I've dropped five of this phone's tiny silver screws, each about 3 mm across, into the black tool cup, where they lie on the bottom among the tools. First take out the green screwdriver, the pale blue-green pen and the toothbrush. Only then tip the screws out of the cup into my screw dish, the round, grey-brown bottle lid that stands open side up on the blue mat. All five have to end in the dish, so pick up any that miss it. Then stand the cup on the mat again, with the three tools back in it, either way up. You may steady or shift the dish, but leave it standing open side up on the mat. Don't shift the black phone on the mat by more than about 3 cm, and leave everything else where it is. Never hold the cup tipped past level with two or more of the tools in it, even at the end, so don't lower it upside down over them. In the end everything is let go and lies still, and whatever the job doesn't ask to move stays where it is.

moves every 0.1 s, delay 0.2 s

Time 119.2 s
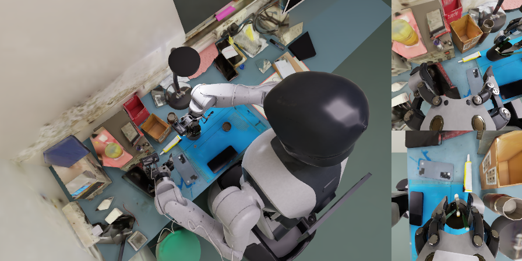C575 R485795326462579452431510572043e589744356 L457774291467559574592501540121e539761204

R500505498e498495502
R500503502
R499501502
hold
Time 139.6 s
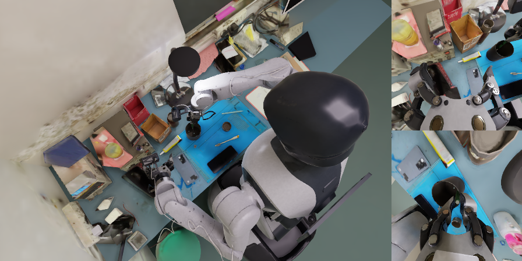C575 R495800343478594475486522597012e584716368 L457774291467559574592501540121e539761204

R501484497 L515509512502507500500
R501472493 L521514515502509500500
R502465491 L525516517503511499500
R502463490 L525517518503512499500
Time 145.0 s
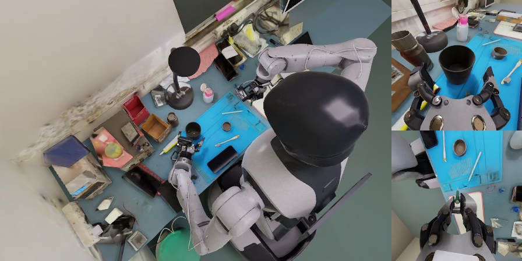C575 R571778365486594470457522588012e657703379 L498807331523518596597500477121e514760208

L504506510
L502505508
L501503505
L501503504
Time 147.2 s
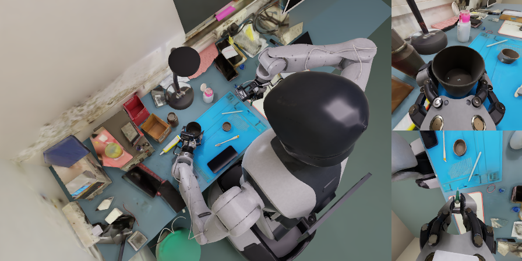C575 R571778365486594470457522588012e657703379 L500812339522517596597500477095e515764216

L507484499496500496490
L512485498491500492490
L519487499489500489490
L523490499488500488490
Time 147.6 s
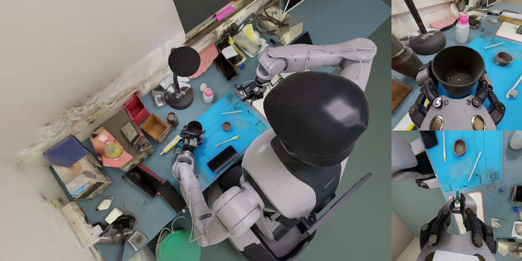C575 R571778365486594470457522588012e657703379 L502808339523522595597495477095e516763214

L524492499488500488490
L523493499488500488490
L523494500488500488490
L524494500488500488490
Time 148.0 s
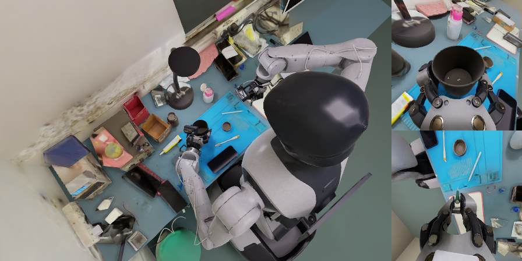C575 R571778365486594470457522588012e657703379 L511806338528536589595474481095e521764212

L526495500487500487490
L526495500487500487490
L525494501488501488490
L525495501488501488490
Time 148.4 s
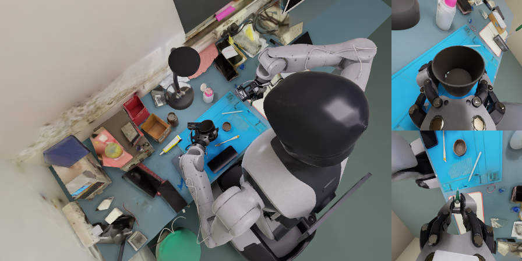C575 R571778365486594470457522588012e657703379 L521805338535548580588453489095e524765214

L524496501488500488490
L525496501488500488490
L525496501487500488490
L525496501487500487490
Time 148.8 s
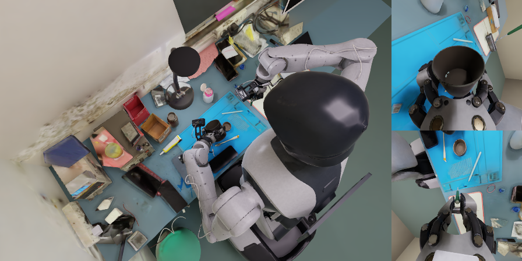C575 R571778365486594470457522588012e657703379 L531805337545556570578437500095e525766218

L525496502488501487490
L524499501487501488490
L524499501487500488490
L522499501489500489490
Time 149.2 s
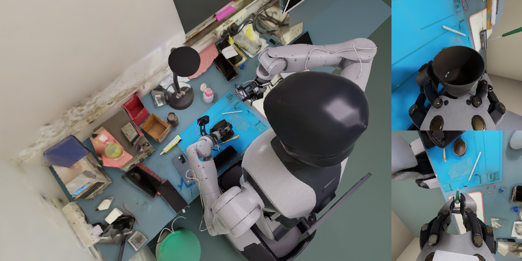C575 R571778365486594470457522588012e657703379 L541805337556560558565425515095e527768225

L514499501493500493490e490500506
L511500501494500494490e486499504
L510503499493501495490
L511502499494501495490
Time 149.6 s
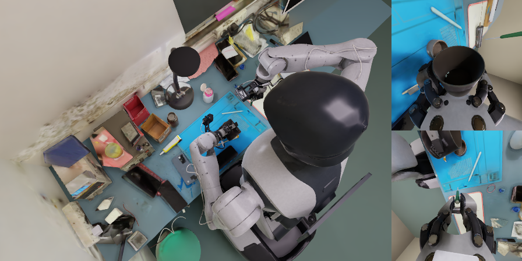C575 R571778365486594470457522588012e657703379 L549804337564559549553420527095e527769230

L509499501496500495490
L507499500496500496490e488498502
L506500500497500497490e484498501
L504503499497500498490
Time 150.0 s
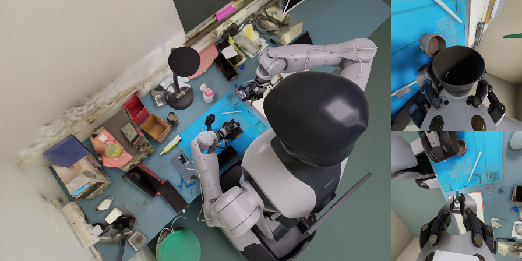C575 R571778365486594470457522588012e657703379 L553805337569558544547418533095e525769232

L505502499496500497490
L505500500497500497490
L504499501e489498501
Le488498500
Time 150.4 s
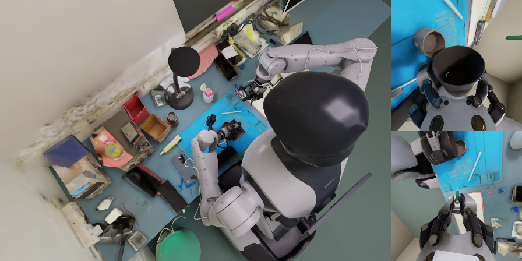C575 R571778365486594470457522588012e657703379 L555806337571557541544419537094e522768233

L498502498
hold
hold
hold
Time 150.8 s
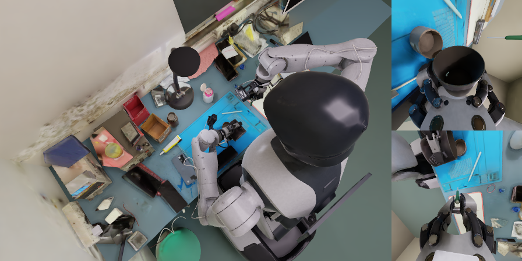C575 R571778365486594470457522588012e657703379 L556806337572557541543418538094e519768233

L498501501494500495490
L498503502489500491490
L496499506488500490490
L497495507488500489490e482495521
L496494507491499491490e480494517
L495498503492500494490
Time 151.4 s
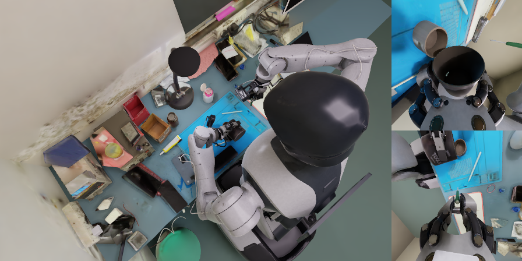C575 R571778365486594470457522588012e657703379 L555806337579552532533420550094e517768239

L497499502493501495490
L499498503494501495490
L500497503495500495490e485494509
L500497503495500495490e482493507
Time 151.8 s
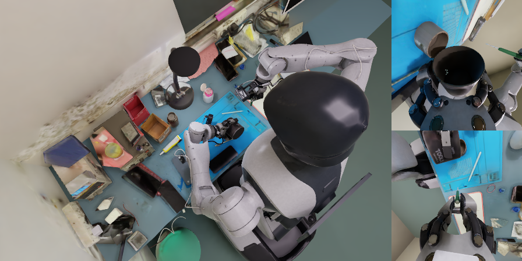C575 R571778365486594470457522588012e657703379 L554805339584548526525424559094e512766244

L497501501495501497490
L497500502495500497490
L499498502495500496490
L500497503496500495490e488493509
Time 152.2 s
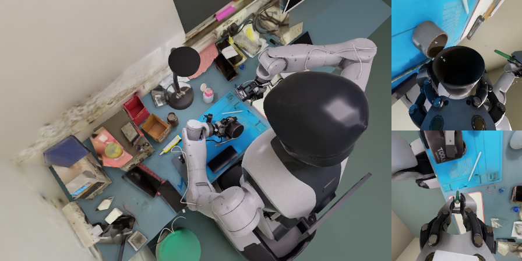C575 R571778365486594470457522588012e657703379 L553804340587544523520426565094e507764248

L499498503496500496490e485492508
L496502500495501498490
L498501500497501498490
hold
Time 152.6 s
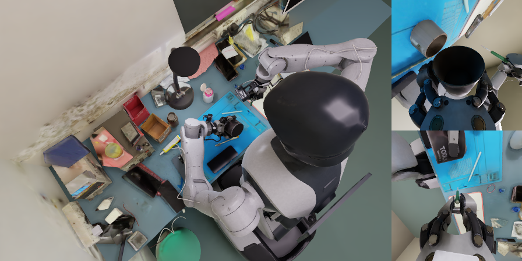C575 R571778365486594470457522588012e657703379 L553804341589540521515430569094e504762250

L502499501
L502499500
L502499500
hold
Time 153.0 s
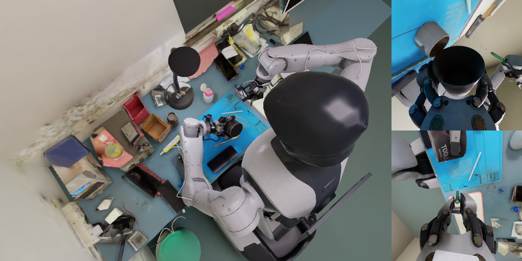C575 R571778365486594470457522588012e657703379 L552804341590539520515431571094e504762251

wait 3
L501500499503500503490
L502500498506500506490
L503503495510499509490
L504504493512499512490
L504505492513500513490e494500475
L504506492514500513490e494499476
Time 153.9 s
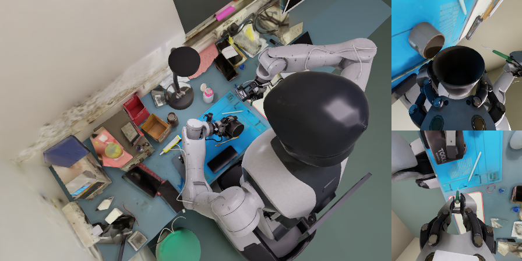C575 R571778365486594470457522588012e657703379 L554804341585545525522425562094e504762247

L504508491513500513490
L504508491513501512490
L497505494514501512490
Re498494501 L490503495514500513490
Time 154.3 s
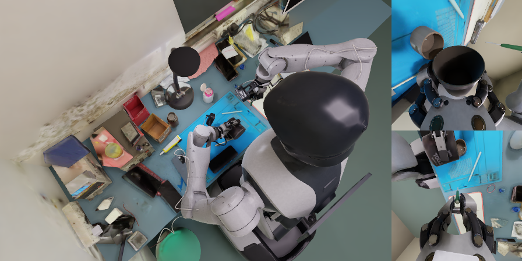C575 R571778365486594470457522588012e657703379 L555805339576554536537419545094e502762237

Re498493501 L482501497513499513490
L477500498513500513490
L474499499514500513490
L472499499514499513490e496494480
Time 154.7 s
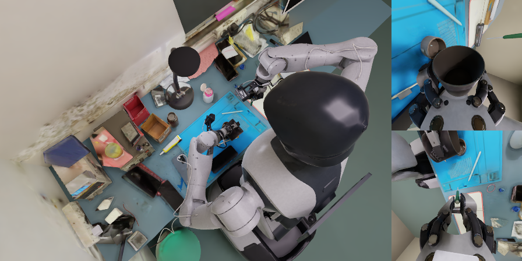C575 R571778366486594470457522588012e657701379 L551806338566559548552419528094e501761229

L473501499513499513490e498495481
L473501500513499513490
L473500500514500513490
L472501499514500513490
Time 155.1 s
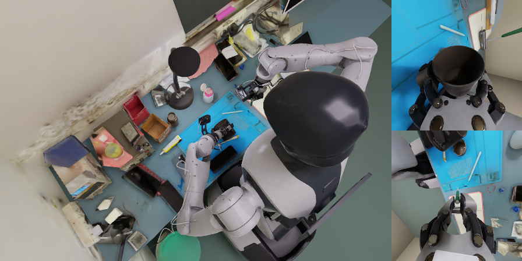C575 R571778365487594470457522588012e657701379 L541805338554558560567426511094e498758222

L472502499513499513490
L473502498513499513490
L473502499513499513490
L473503499513499513490
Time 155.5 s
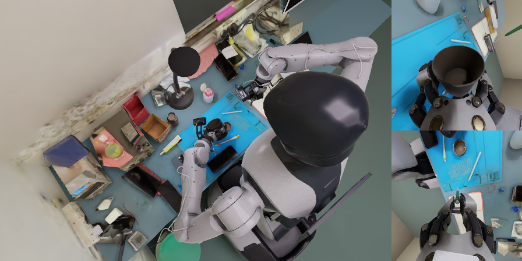C575 R571778365486594470457522588012e657701379 L530804339544553573580439497094e496755216

L472504499513500513490
Re498494501 L472504498513500513490
R499501494e497494501 L471505499513499513490e505500492
R498502490 L472505498513499512490e507502494
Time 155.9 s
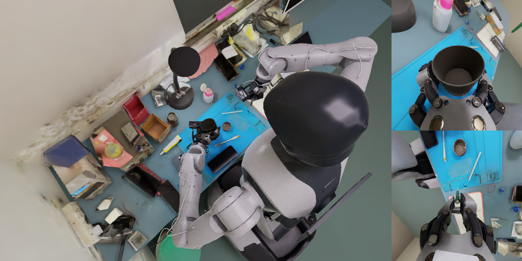C575 R571778365486594470457522588012e657701379 L520804339535544583589457485094e495753212

R496504481 L473505499514499512490
R494504475 L473505500513499513490
R494505471 L474506500513499513490
R495505474 L476505500512499511490
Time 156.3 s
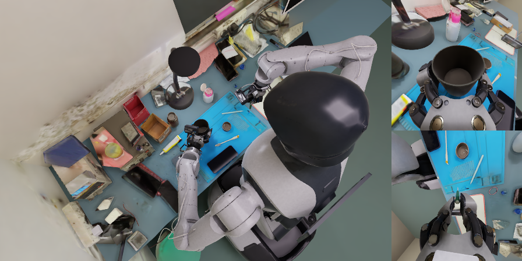C575 R569779360486594470457522588012e655700380 L510805339527531591595479479094e497753211

R498504483 L484505500507500507490
R498503486 L491506500504500504490
R497503487 L493506500504500503490
R498503487 L494507500503500503490
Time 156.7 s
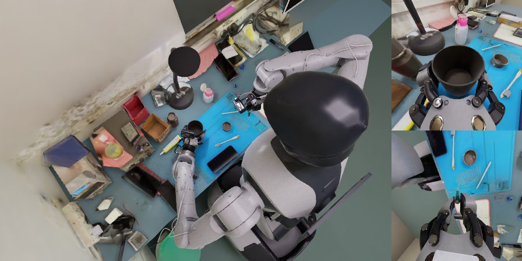C575 R567780351486594470457522588012e652700381 L502807339523521595597495477094e497754212

R498503489 L495505500502500503490
R499502491 L496504500
R499502493 L497504500
R499502494 L499504500
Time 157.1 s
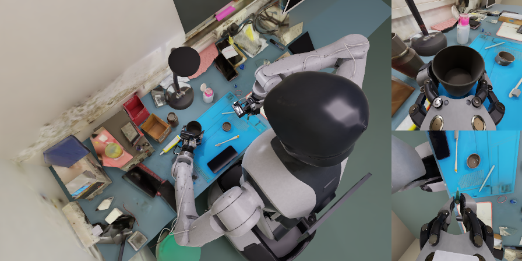C575 R566781346486594470457522588012e650700382 L500809339523518596597499477094e497755214

R499502494 L500504500
R499502494e498505501 L500504500
R499502495e498505501 L500504500
R500501497
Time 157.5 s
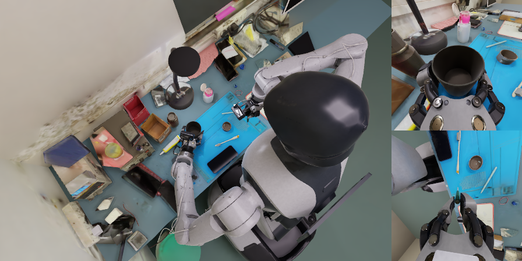C575 R566781344486594470457522588012e649700382 L499811339522518596597499477094e497755215

hold
hold
hold
L500499500501500501528
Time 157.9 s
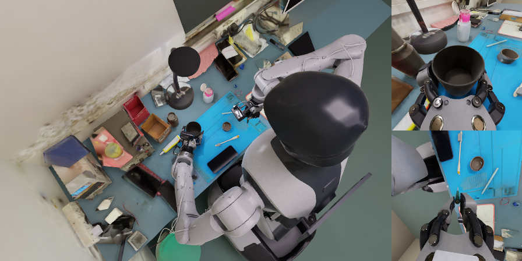C575 R566781343487594470457522587012e648702382 L500812339522518596597499477094e498756215

L500499500501500501528
R491496499501498501490 L498498496500500500523
R482491497502496503490 L497497491500500500506
R473486496503494505490 L495493481
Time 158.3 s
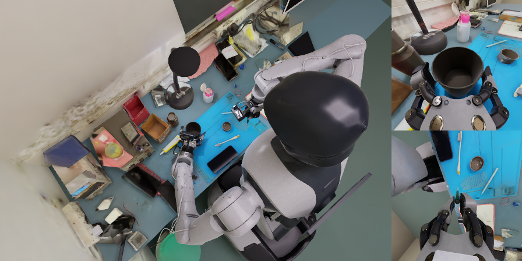C575 R565781343487594470456522587012e647701383 L500811339523517596597500477117e497755215

R468484495503493506490 L493489474
R467484495504493506490 L492487473
R467486494504492506490 L492483474
R465488494504492506490e471502502 L491478474499499501500
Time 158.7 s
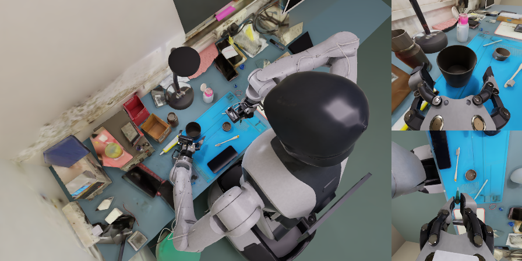C575 R555776341483595473448515584012e639699384 L498807332523517596597500477120e496751208

R465489494504493506490e472504501 L491477475
R466493492503492506490 L488479475495499501500
R465496492503492506490 L484481474491498501500
R467497493503493506490 L483480476492498502500
